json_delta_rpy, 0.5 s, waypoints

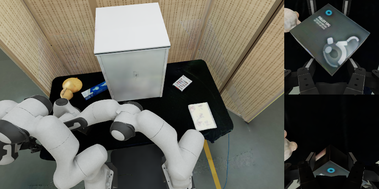R 300 524 55, -20 40 -90, -89 -45 0, 56. L 240 627 54, 26 -51 -82, -89 -46 1, 56. Camera -158 -39 1191, 52 -4 -85, -11 -99 -2

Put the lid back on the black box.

{"right": {"position": {"x": -14.1, "y": -4.2, "z": 14.5}, "rotation": {"roll": -0.2, "pitch": 1.6, "yaw": 0.3}}, "left": {"position": {"x": 3.0, "y": -28.7, "z": 17.7}, "rotation": {"roll": -1.6, "pitch": 0.1, "yaw": -0.2}}}
